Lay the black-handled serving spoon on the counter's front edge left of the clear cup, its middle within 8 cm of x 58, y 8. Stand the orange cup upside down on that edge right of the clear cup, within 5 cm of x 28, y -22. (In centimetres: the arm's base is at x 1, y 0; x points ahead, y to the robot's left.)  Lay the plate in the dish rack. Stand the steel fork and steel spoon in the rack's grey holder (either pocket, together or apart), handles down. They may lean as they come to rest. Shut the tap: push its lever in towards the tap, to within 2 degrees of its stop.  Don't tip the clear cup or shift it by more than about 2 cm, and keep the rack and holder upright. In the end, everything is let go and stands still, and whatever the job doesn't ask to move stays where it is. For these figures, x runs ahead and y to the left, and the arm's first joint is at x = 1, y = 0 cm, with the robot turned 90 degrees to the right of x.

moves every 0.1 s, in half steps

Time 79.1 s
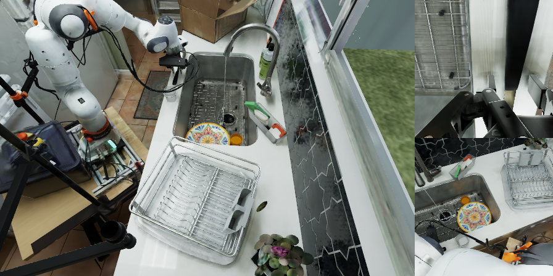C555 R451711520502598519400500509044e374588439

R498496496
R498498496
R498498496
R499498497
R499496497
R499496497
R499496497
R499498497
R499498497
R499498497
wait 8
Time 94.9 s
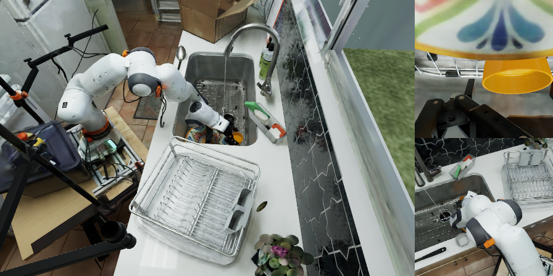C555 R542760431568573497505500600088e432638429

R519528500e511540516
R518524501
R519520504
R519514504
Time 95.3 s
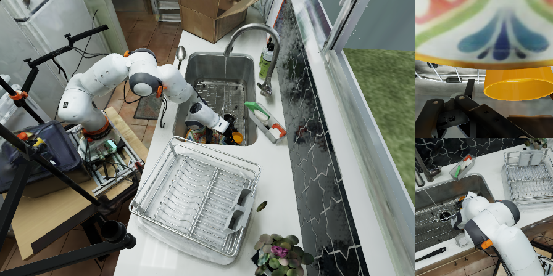C555 R542762431568573496506500600088e433639430

R519510504
R519510504
R517510503
R517512503
R517512503
R517512503
R517512503
R517512503
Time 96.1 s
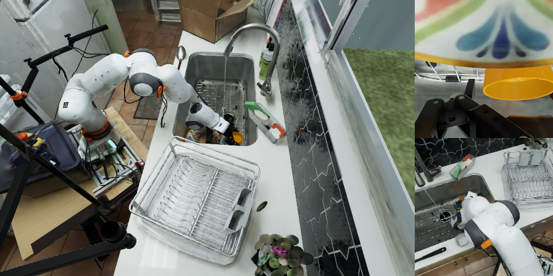C555 R543762431568573496506500600088e433640430

R514510504
R511508502
R506502501
R504498500
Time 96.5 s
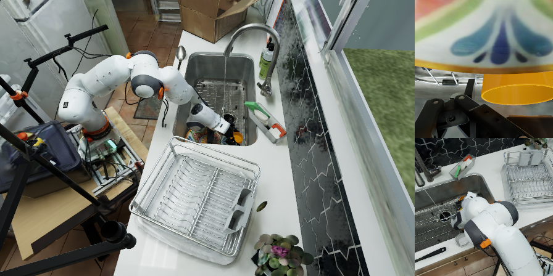C555 R544764431569573497505500600088e433642430

R503496499
R503496499
hold
hold
R500498500499500497460
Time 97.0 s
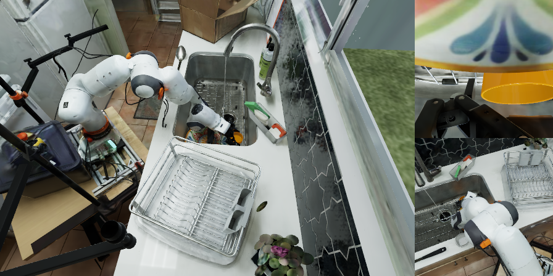C555 R544764431569573497505500600086e433642430

R500496500499500497460
R500496500499500497460
R500496500499500497460
R500496500499500497460
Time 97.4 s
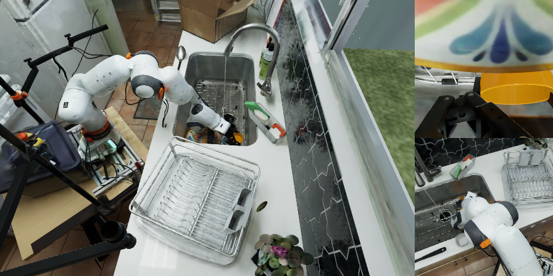C555 R544764431569572497505500600074e433642430

R500496500499500497460
hold
hold
hold
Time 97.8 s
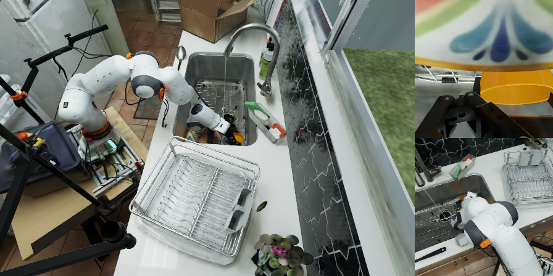C555 R544763431570572496505500600074e433643430

hold
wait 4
R498474499501500510490
R498448499502500520490
R480426502503500534490
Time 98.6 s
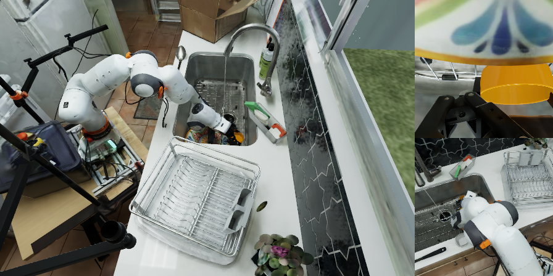C555 R545762431567574497505501600074e432640432

R462410505503502546490
R431406510503502553490
R402410516503502558490
R383418516505502561490
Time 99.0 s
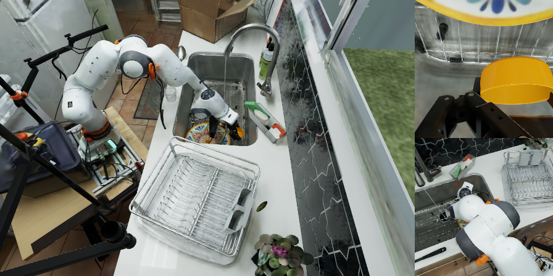C555 R541749432548587496504503600074e424625439

R375424514504502563490
R376428512505502561490
R379428512505500561490
R382428511505500561490
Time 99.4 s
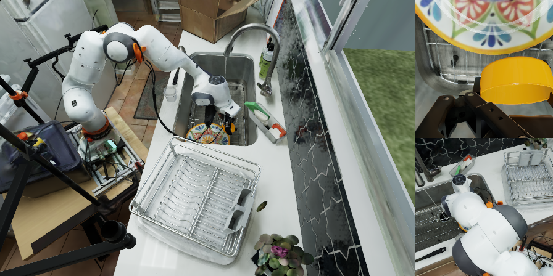C555 R526740433520598496504503600074e415614443

R386428511505500561490
R392426513505500559490
R398426514505500559490
R400428512505498559490
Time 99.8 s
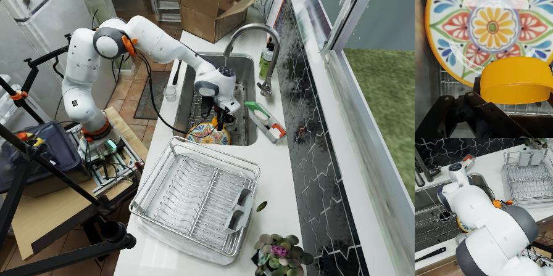C555 R510731433491600497504503600074e411609441

R402428511505498559490
R404430508505498559490
R405430504506498557490
R407432500506498557490
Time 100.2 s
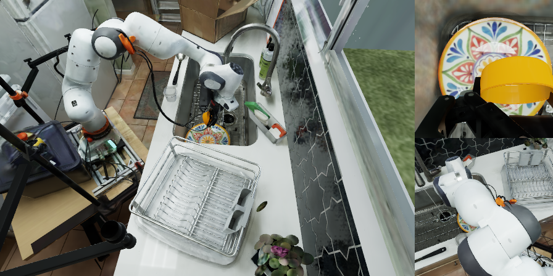C555 R497723433466594498503503600074e411609439

R409436499507498558490
R409442499506498560490
R409446499509496559490
R409450497509496559490
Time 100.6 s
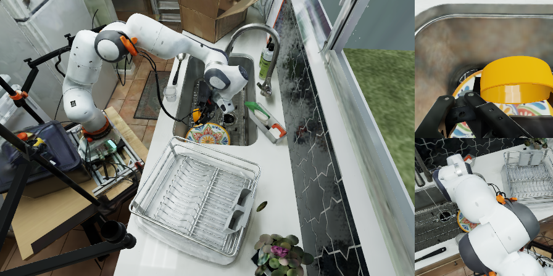C555 R480713430438578499504504600074e414611438

R410448495511494560490
R408446494512494558490
R409446492513496559490
R408444494513496559490
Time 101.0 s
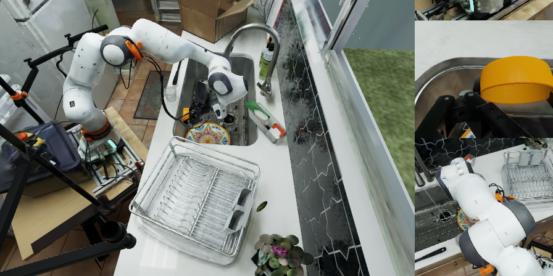C555 R465707427418557500503504600074e418615437

R409442492513498559490
R409442492514498558490
R411442493514498558490
R417448495515498553490
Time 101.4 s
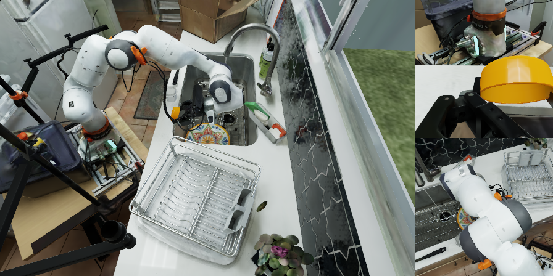C555 R452700424405533501503504600074e421619436

R420456497516498551490
R428474499514498546490
R437488500512498542490
R448500501511498537490
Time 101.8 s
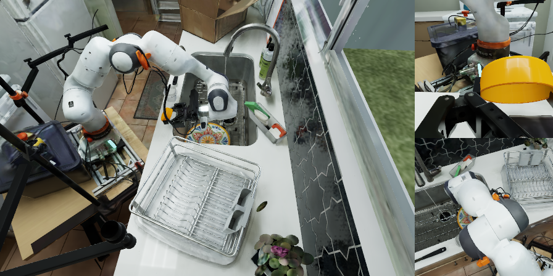C555 R442699422401512500501504600074e423622436

R454506503510498534490
R465510505510500527490
R473510507512500523490
R483512509511502516490
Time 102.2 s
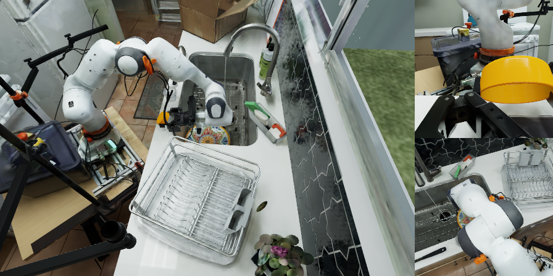C555 R437704421400501499499506600074e425626437

R490514508512502512490
R497506510511502509490
R499506509513502505490
R501506510512502503490
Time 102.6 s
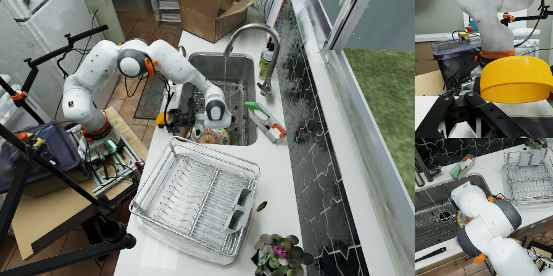C555 R436704420400498499499506600074e426628437

R501506510512502503490
R501506510512502503490
R501506510512502503490
R501506510512502503490
R501506510511502502490
R503506511511502502514
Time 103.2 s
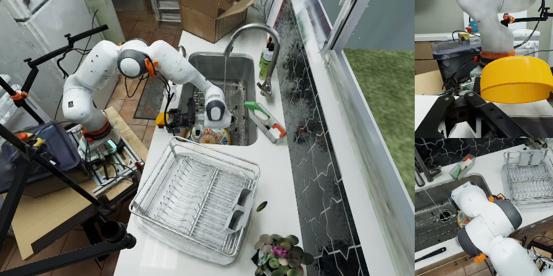C555 R435704421400498499499504600074e426628437

R503506511509502501514
R503504511509502501514
R504504509509502501508
R504500509509504501500
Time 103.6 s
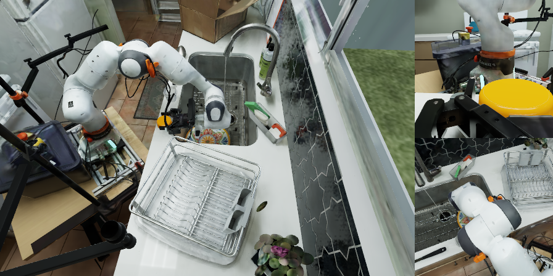C555 R435706421400497498498504600087e427628437

R505496508507504500500
R507496509507504500500
R507494509507504500500
R506494510507504500500
R506494510507502500500
R506494510507502500500
R506494510507502500500
R506494510507502500500
R506494510507502500500
R507494509507504500500
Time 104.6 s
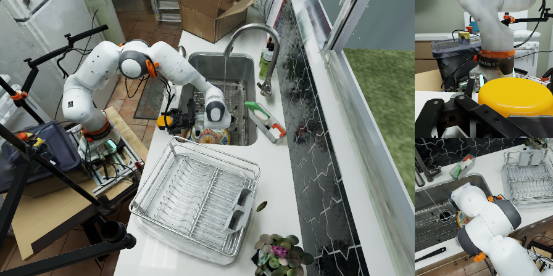C555 R435706421400497498498502600087e427629437

R505494508505504499500
R503494507
R501494505
R499494506
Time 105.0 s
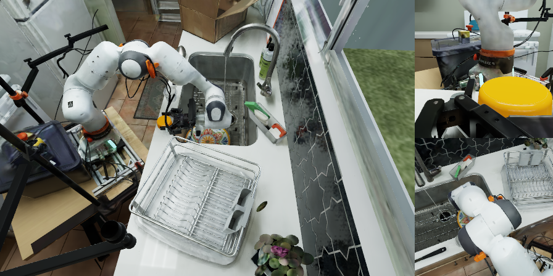C555 R436706421400498498498501600087e427629437

R499494506
R498494508
R499494509
R499494509
R499494509
R498494508
R498494508
R499494506
R499494506
R499492506
R499492506
R499492506
R499492506
R499492506
R498492503
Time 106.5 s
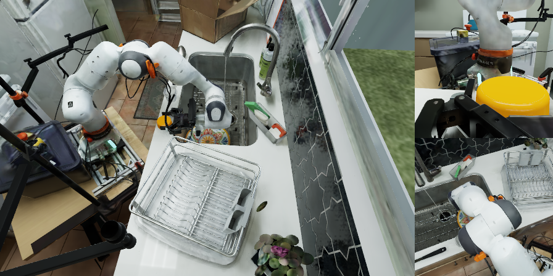C555 R436706422400498499499500600087e427629436

R499492502
R499494502
R499494502
R499496502
R499496502
R504470500
R511442502
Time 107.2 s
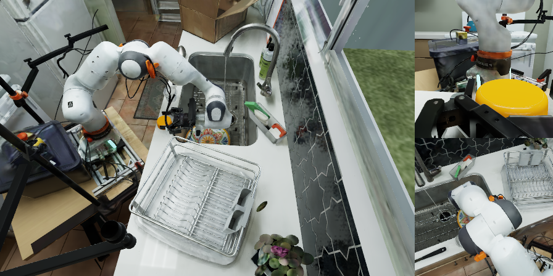C555 R436704422400497500500500600087e427628436

R515434495503494502470
R514436488508488502470
R508460475516474505474
R503484464523464509484
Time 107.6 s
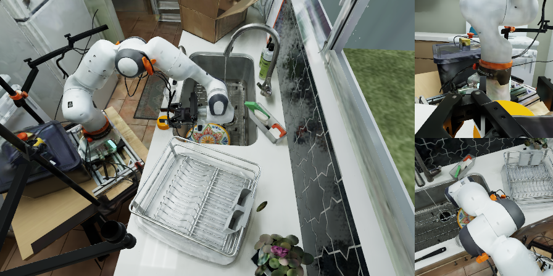C555 R438696421400496495495494600060e425625436

R500500461527456514495
R497510459530452516500
R498516457530452516500
R497520454531452514500
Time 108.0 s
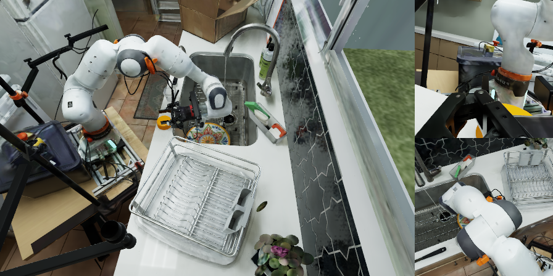C555 R439696417404491473476479595058e425625438

R501522459533452511500
R505520464534452506500
R516518477534450502500
R526516488535450500500
